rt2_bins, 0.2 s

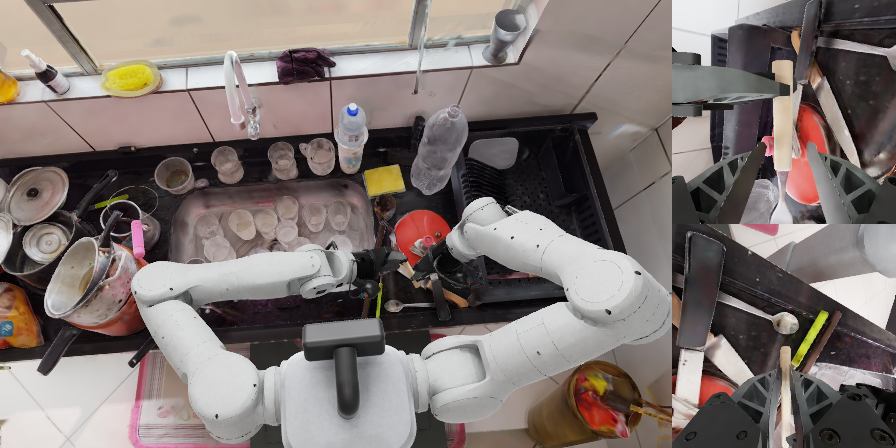R 240 -194 100, -18 50 -85, -29 80 53, 8. L 286 -166 105, 17 -84 -52, -20 48 -85, 40. Camera -7 5 1182, 35 -1 -94, -8 -100 -1

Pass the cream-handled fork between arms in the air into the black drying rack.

0 128 128 128 128 128 128 255 125 146 138 128 128 129 117
